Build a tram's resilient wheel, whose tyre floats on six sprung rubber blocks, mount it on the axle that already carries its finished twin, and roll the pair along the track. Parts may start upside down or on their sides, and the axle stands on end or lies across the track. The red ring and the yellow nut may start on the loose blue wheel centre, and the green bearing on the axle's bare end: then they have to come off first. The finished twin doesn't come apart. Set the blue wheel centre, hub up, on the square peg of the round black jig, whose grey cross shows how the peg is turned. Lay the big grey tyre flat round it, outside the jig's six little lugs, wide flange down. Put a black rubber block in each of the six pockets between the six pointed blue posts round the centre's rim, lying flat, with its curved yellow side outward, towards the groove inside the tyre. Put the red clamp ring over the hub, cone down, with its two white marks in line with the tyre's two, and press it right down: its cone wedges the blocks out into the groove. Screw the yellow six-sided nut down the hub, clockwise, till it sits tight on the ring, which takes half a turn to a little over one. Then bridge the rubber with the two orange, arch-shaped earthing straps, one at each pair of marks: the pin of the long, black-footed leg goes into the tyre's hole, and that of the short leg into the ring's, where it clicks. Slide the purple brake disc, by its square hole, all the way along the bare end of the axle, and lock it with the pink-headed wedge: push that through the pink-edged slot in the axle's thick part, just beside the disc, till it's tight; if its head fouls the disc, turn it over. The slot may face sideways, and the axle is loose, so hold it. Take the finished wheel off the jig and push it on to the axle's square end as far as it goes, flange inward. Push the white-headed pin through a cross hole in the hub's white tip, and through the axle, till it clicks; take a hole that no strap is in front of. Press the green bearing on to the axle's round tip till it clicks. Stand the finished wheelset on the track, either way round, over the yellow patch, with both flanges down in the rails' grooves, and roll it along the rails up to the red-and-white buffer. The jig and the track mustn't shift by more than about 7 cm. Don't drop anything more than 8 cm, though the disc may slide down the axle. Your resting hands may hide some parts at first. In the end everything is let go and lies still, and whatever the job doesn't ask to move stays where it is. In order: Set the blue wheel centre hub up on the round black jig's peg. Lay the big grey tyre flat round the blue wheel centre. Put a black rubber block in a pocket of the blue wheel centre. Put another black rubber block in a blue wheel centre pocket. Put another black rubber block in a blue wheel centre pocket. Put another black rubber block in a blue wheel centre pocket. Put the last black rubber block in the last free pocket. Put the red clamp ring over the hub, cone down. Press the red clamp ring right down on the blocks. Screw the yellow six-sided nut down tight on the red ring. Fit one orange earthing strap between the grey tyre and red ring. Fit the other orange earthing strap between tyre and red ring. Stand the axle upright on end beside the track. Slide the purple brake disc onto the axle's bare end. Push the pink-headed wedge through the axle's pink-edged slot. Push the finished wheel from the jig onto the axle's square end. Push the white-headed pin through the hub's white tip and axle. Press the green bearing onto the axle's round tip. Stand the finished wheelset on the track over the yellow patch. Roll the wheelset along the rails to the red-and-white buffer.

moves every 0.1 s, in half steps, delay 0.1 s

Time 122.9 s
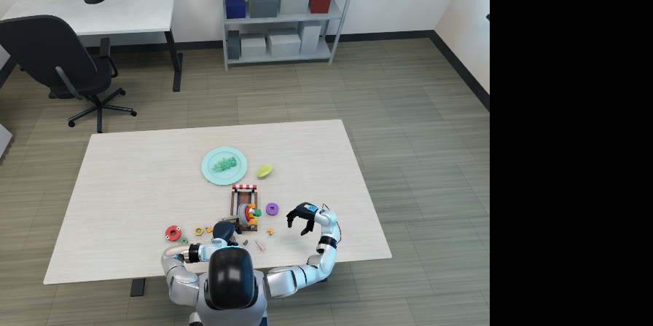C556 R550764351448556435422501563044e564743308 L491777342542591498535486592033e434747319

L523524515502526536500
L521524515502526534500
L515526513502526532500
L513526513502524532500
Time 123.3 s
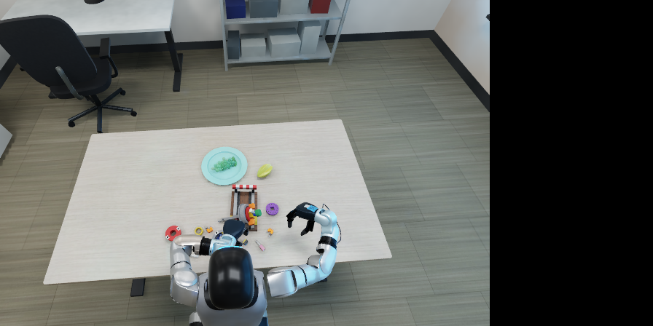C556 R550764351448556435422501563044e564743308 L496782343522597492553495584033e443742326

L505524512505516522500
L501520514505506512500
L499516514506502504500
L503512514
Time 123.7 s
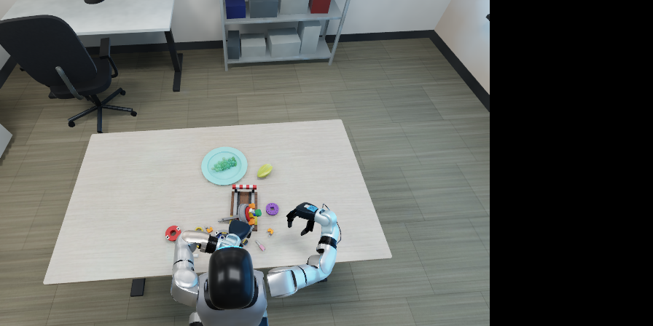C556 R550764351448556435422501563044e564743308 L497787342509599489562503578033e448739329

L503510514506500502500
L503510514
L503508514506500502500
L501504514
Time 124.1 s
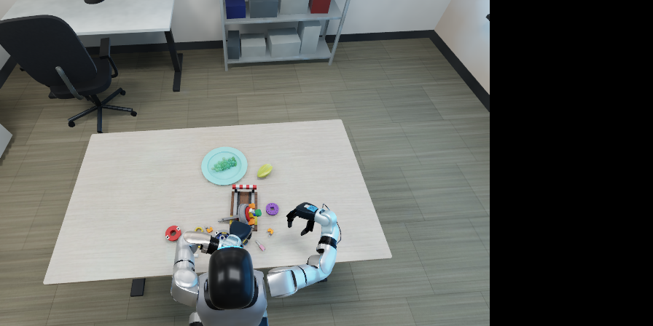C556 R550764351448556435422501563044e564743308 L497790342507599489563504578033e449740328

L501498514
L501494514
L501492514
L501492514
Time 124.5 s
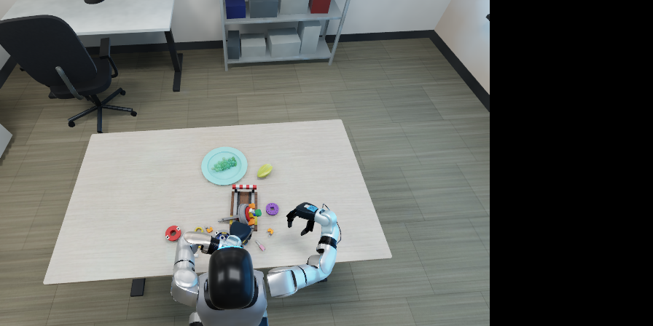C556 R550764351448556435422501563044e564743308 L497791342507599490563504577034e449740328

L503492514
L503492514
L501492514
L501492514
L501492514
L501492516
L501492516
L501494514
L503492512
L501492512
L501492512
L503492512
L503494512
L503492512
L503492512
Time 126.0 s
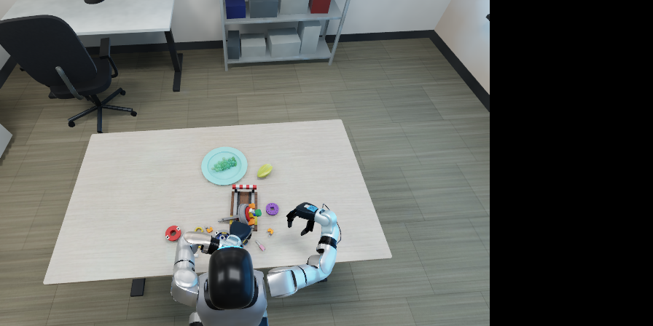C556 R550764351448556435422501563044e564743308 L497791343507599490563504578034e449740328

L503492510
L503492510
L503492510
L502496506502500500500
L500498500
L500500498
hold
L500498504
L502498504
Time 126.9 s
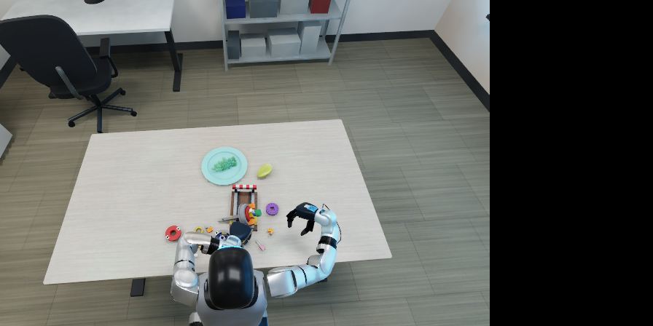C556 R550764351448556435422501563044e564743308 L497791342507599490563504578034e449741328

L502498504
L502498504
L502498504
L502498504
L500498504
L500498504
L500498504
L500498504
L500498504
hold
L505502512502496500500
L509506522504492500500
L505504520502492500500
L503500512
